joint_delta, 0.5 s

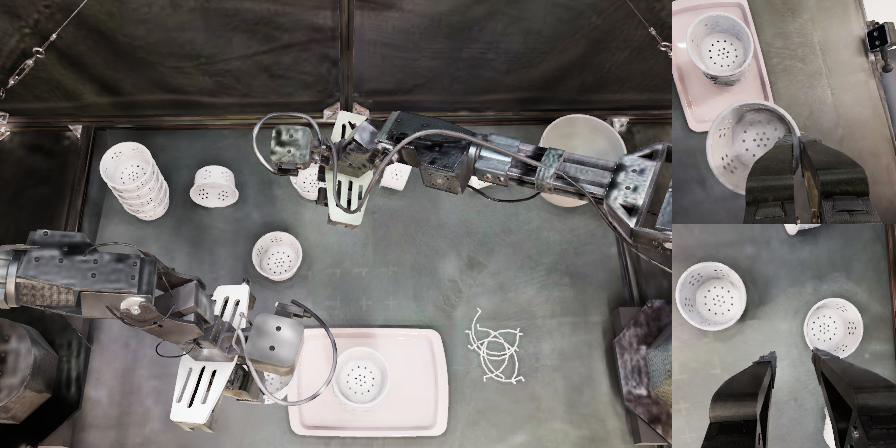R joints -27 26 -7 4 45 -24, 249 38 108, 14 40 -91, 99 -9 12, 26. L joints 2 -13 27 -21 53 19, -52 105 203, -30 -40 -87, -95 21 23, 1. Camera -172 11 955, 40 1 -92, 0 -100 -1

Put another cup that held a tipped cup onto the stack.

R478539457514487474502 L498526480487483515499
